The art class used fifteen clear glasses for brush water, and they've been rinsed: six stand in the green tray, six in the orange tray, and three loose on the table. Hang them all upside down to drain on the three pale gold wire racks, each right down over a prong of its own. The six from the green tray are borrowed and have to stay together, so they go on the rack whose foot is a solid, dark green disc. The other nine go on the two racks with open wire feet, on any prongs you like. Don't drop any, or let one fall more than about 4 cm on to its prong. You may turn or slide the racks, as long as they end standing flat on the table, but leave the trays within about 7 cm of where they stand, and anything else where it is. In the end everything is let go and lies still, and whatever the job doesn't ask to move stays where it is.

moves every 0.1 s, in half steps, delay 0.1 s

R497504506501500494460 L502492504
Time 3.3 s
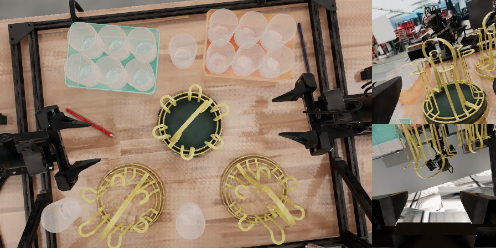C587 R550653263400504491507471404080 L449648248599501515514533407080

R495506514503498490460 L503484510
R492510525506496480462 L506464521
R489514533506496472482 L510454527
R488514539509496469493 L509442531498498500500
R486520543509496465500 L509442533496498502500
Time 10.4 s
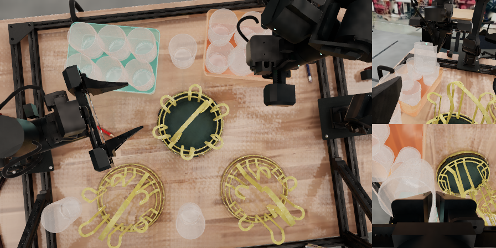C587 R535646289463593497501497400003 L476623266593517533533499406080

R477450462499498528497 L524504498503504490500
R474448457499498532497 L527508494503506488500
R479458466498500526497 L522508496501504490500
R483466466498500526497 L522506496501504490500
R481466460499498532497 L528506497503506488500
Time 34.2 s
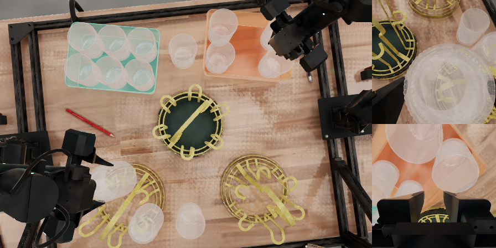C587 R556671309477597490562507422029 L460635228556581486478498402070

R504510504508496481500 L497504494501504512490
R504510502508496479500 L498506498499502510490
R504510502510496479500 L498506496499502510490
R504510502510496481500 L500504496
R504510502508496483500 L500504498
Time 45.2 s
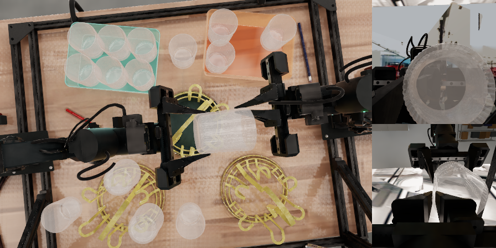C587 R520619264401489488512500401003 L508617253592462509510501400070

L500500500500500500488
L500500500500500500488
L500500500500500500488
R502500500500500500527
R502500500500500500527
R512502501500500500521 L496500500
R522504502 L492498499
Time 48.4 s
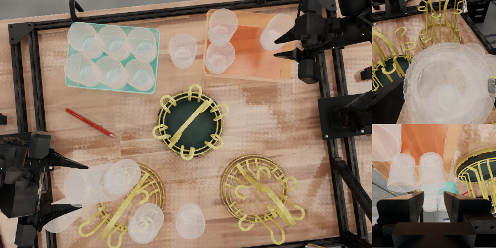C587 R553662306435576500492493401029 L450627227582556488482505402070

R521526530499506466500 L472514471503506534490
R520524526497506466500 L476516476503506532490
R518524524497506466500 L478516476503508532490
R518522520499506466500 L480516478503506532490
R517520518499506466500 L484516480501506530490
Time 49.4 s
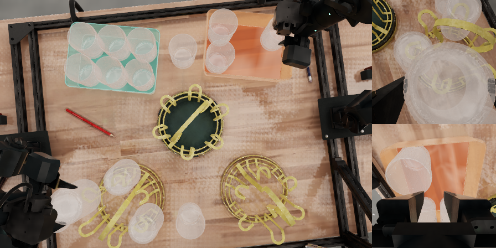C587 R561671316480598502482498402029 L441635217547587484472497404070

R506510503499502490500 L500508496
R504510504499502492500 L500510498500500502490
R504510502499502494500 L498508498
R504510500 L498508500
R502506500 L500506500
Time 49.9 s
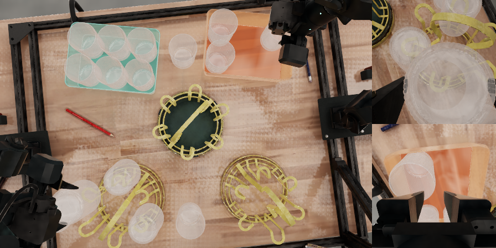C587 R562673317487599502481499402029 L441637217545588484472497404070

R502506498 L500502500
hold
hold
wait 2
R502510498 L500510498
R502518500 L500518498
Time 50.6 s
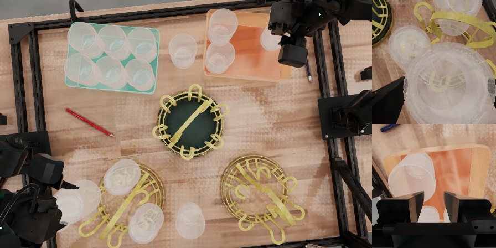C587 R562674317487599502481499402029 L441638217545588484472497404070

R500524500 L502534498498500502490
R498528500 L502544498
R498526502 L502548498
R500522502 L500546498
R500518500 L502542500
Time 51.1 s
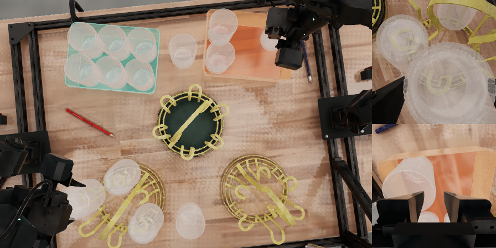C587 R562680317487599502481499402029 L441647216544588483472495404070

R500514498 L500540500
R500510498500500500470 L500536500
R500506500500500500470 L500534500
R500504500500500500482 L502520502
L502516502
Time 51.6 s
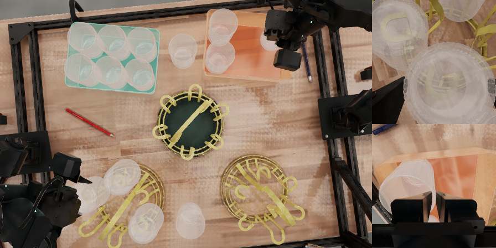C587 R562683317487599502480499402005 L441656216544588483472495404070

L500516500
L500516500502500502490
L500512500
L502510500
L500512502
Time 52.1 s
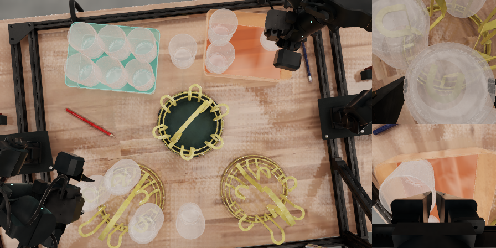C587 R562683317487599502480499402005 L441660216544588483472496404070

L500508500
L500506500
L500508500
L500508502
L500504502
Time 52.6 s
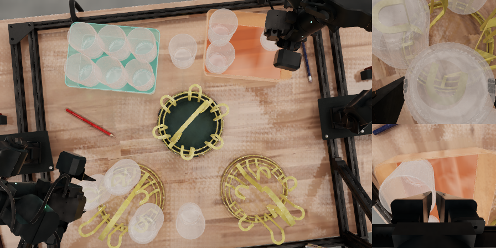C587 R562683317487599502480499402005 L441662216544588484472496404070

L500504500
hold
hold
hold
hold
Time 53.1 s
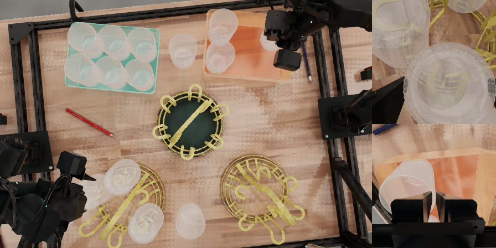C587 R562683317487599502480499402005 L441663216544588483472496404070

R500490498 L502500500500500500514
R500478498 L502500500502500500511
R498450498 L500496502500500500508
R500430498 L498494502
R500452502 L498494502
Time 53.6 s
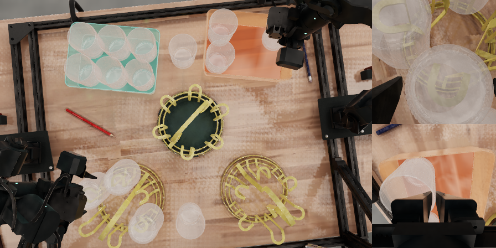C587 R562677317488599501480499402004 L441662217544588484472496404079

R500452496 L498478504
R499434492 L497460510500500498500
R495434471501498510496 L516452526501498488500
R492454451500498518496 L530454541500496482500
R491480465501498514496 L524472528501498488500
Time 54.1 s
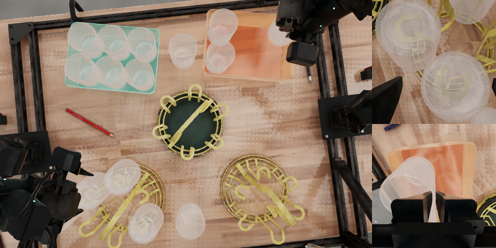C587 R562663314484599502481499402004 L443655220548586484474497404079

R488492459501498516496 L530486529499498484500
R481496442502496524496 L547490538498496476500
R479496442502496524496 L546490542500494476500
R475488444500496526496 L545486540500494476500
R469482441499494530496 L548486544498494474500
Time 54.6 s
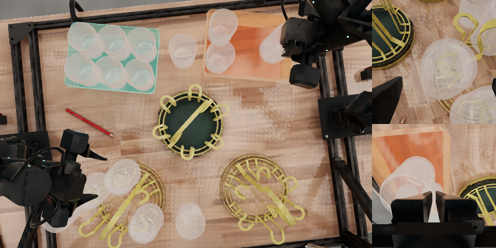C587 R558661301467594502484496401004 L452650229563576486477501403079

R472482449500494526496 L543488538498496478500
R470474455502496526496 L539486536498496476500
R466464453501496528496 L545482540498494474500
R470466459500496524496 L537484535500494478500
R469464463500496524496 L533482531500494478500
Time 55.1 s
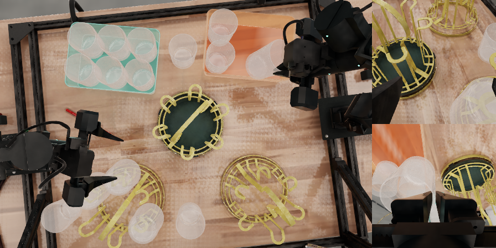C587 R550655289446584501489494401004 L463646240579560489483504402079

R466456459501496528496 L535480533500494474500
R467456461502496526496 L533482531500496476500
R467454465502496526496 L532482529498496478500
R465450465501496528496 L532478529498494476500
R467452465500496526496 L530478527498494476500
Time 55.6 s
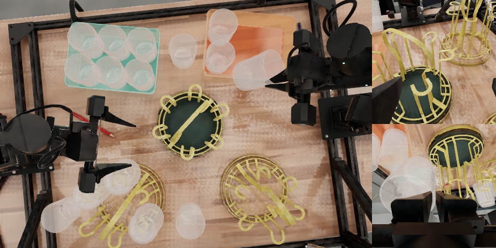C587 R541645280430571500493493400004 L472641248590542492489506401079

R467450467500496526496 L530480525498494476500
R465448465501496528496 L530478527498494476500
R467450465502496526496 L526480524498494478500
R467450467500498526496 L526478522498494476500
R465448463499496530496 L530476523499494472500
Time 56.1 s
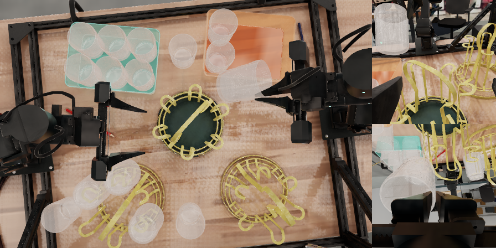C587 R532634271416554498498493400004 L479635254598521497496506400079

R473454467500496526496 L524480518500494478500
R475460470501496528496 L528474521498494474500
R471456467501496534496 L536470523497492470500
R475460468501496538496 L542460524497492464500
R484468478501496534496 L538462521499492470500
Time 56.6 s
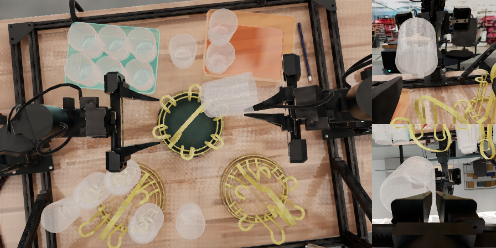C587 R524623262405530494504494400004 L487628260600496503503505400079

R491482487502496524496 L531472515500494478500
R495484490502496522496 L525478510498494480500
R497488492500496522496 L524482506498496480500
R499490494500496520496 L520482506498496482500
R499490494500498518496 L516486503499496486500
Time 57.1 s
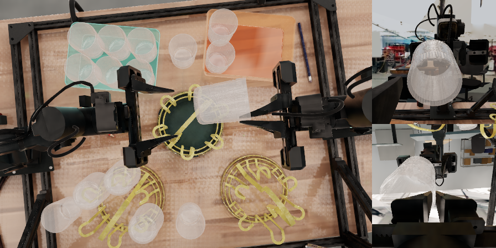C587 R522620259401510492508496400004 L494622263597476508509503400079

R500492496501500512496 L510492503501496492500
R498492496501498512496 L508494503501498492500
R498494498501498514496 L508494503499498492500
R500492498501498514496 L508494501499498490500
R500492496501498514496 L510494501499498492500
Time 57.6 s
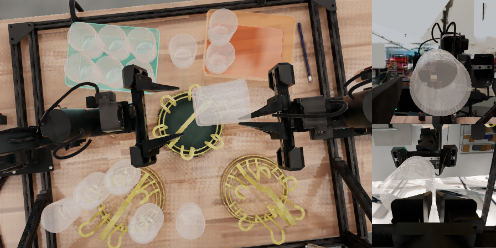C587 R521619259400499491509497400004 L497619263594468510511502401079

R498494496501498514496 L508494501501498492500
R498494496501498514496 L508496501501498494500
R501492494501498514496 L506496501
R500494496501498508496 L504498500
R500496498
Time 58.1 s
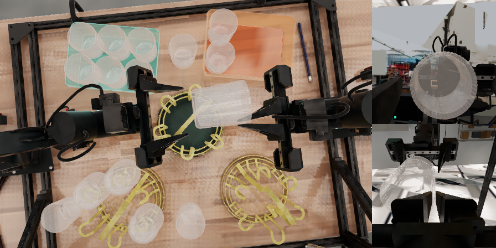C587 R521618258401488489511499401004 L499618263592463511512501401079

hold
R502494500
R502496500
R500496500
hold
hold
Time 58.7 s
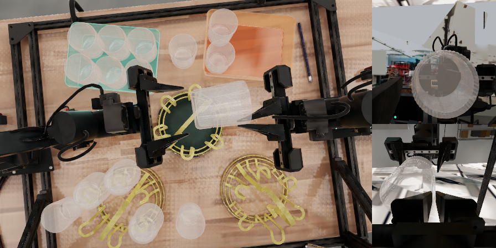C587 R521618258401488489512499401004 L499618263592463511512501401079

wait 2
L506500499500498498500
L514500501
L516500503
L516500503500496498500
L516500501
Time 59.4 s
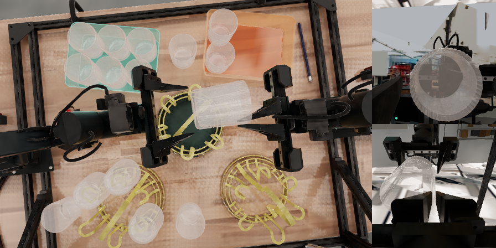C587 R521618258401488489512499401004 L501618264592462513514501401079

L516500501
L514498503
L512498501
L510498501
L508500501
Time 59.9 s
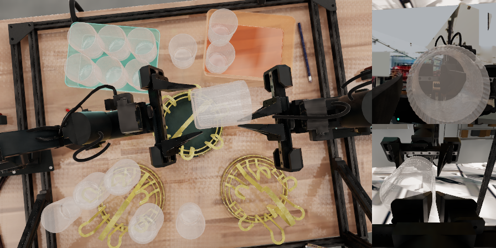C587 R521618258401488489512499401004 L505618264591462514515501401079

L510498503
L510500503
L506500503
L502500500500500500478
L502498498500500500478
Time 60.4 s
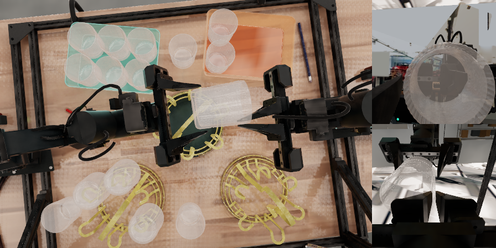C587 R521618258401488489512499401004 L507618264591462514515501401075

L500498500500500500486
L500498500500500500486
L500502500500500500486
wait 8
R502500500498500500526
R502498498498500500526
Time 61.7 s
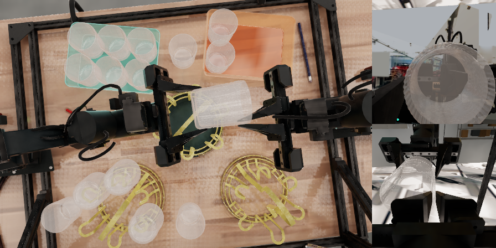C587 R521617258401487489512499401007 L507618264591462514515501401071

R512502501500500500520 L496500500
R522502504 L492496499
R536508507 L482498496
R543512510500500496500 L472498496
R533526517499502490500 L451500492502502502490
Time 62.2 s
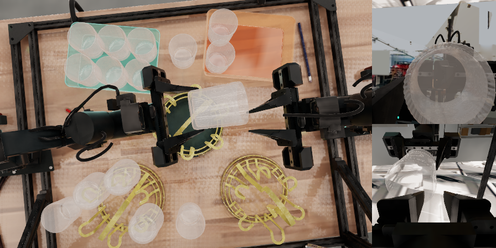C587 R526617259402486489511500401029 L505619264592463514515500401071

R518536522499502486500 L433500486501504506490
R509530517501500488500 L447500487501504506490
R500532518501500486500 L449504487503504510490
R492538521500502482500 L439502483507506513490
R490542525500502480500 L430504480507508517490
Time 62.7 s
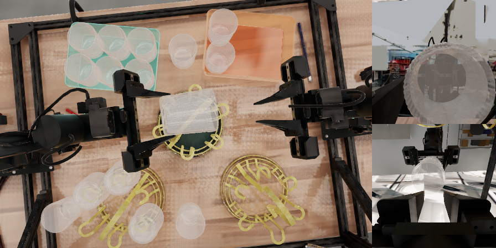C587 R529624264401497490510499401029 L491619261594468511512503401071

R488542523500502480500 L430504474506510519490
R488544525500502480500 L430508470508510521490
R488540523500500480500 L436508470508510519490
R488538527500502480500 L439506466508510519490
R488540525500502478500 L439508462508510521490
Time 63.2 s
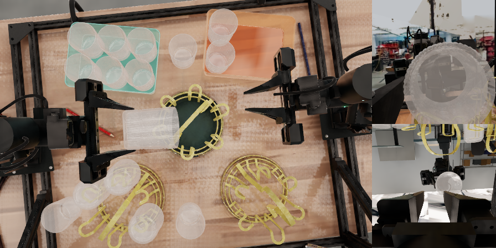C587 R527634270401513491508496400029 L474621254599484501503510401071

R490536521502502480500 L445508465506508519490
R490536523502502480500 L447508461508510519490
R488536525500502478500 L446506455508510521490
R490532523500502482500 L457506460506510519490
R492532523500502480500 L460506456506510519490
